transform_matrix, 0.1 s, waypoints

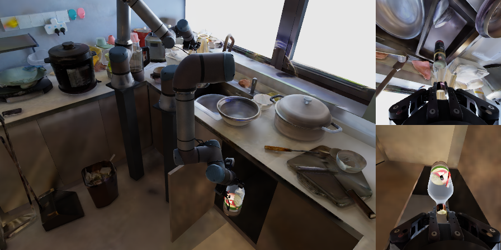R -77 -726 -129, 70 -11 -71, 16 99 0, 27. L 538 16 245, 68 17 -71, -26 97 -1, 23. Camera -960 -1035 897, 65 47 -60, 60 -80 2
right matrix: -0.698 0.158 0.698 -0.077 0.109 0.987 -0.114 -0.726 -0.707 -0.003 -0.707 -0.129; gripper: 0.027
left matrix: -0.685 -0.256 0.682 0.538 -0.188 0.967 0.175 0.016 -0.704 -0.008 -0.710 0.245; gripper: 0.023

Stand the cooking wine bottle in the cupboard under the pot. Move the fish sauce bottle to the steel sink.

right matrix: -0.687 0.203 0.697 -0.067 0.143 0.979 -0.144 -0.756 -0.712 0.000 -0.702 -0.249; gripper: 0.012
left matrix: -0.693 -0.226 0.685 0.538 -0.163 0.974 0.156 0.016 -0.702 -0.003 -0.712 0.190; gripper: 0.012
